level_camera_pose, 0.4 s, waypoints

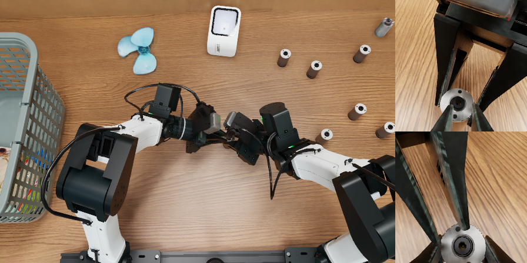R 58 858 280, -66 68 32, 45 2 89, 30. L 34 837 279, 90 42 -7, -1 -14 -99, 13. Camera 902, -3 94 33, 100 4 0
R514714320434568532545502589030 L509709320590542493499486401013

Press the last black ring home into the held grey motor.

R514711322436568536548499588018 L508701321592538495497494400013
